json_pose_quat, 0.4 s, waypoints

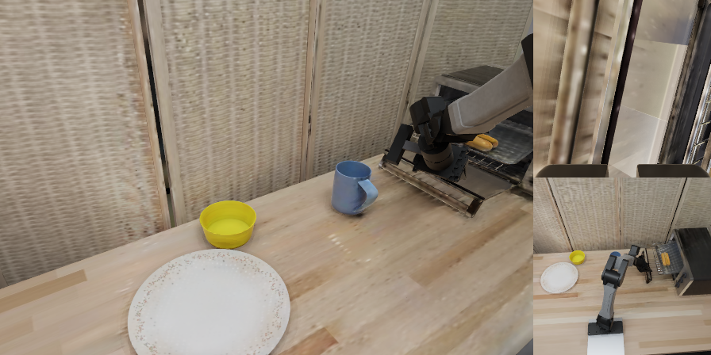R 350 -314 70, 18 -72 -66, 21 -63 75, 0. Camera -2 468 497, 71 -48 -52, -55 -84 2
{"arm": {"position": [0.350, -0.314, 0.070], "rotation": [0.408, 0.902, 0.133, 0.041], "gripper": 0.000}}

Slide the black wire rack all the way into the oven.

{"arm": {"position": [0.357, -0.377, 0.080], "rotation": [0.396, 0.905, 0.148, 0.048]}}
